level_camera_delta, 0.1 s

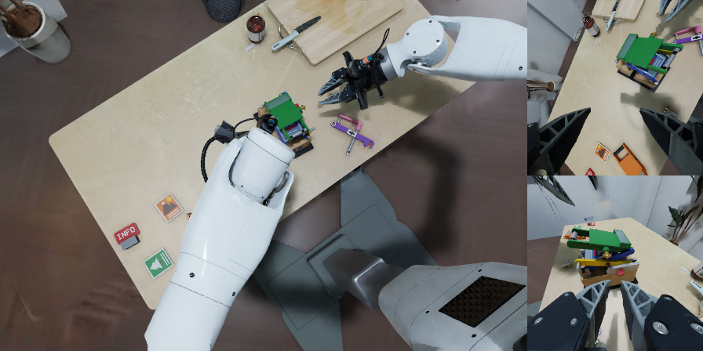R 156 770 334, -78 59 -21, -25 1 97, 14. L -44 691 191, -13 91 40, 83 32 -46, 77. Camera 903, 0 99 17, 100 0 0

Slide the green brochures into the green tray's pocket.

R500500500500500500499 L480492484497517506501
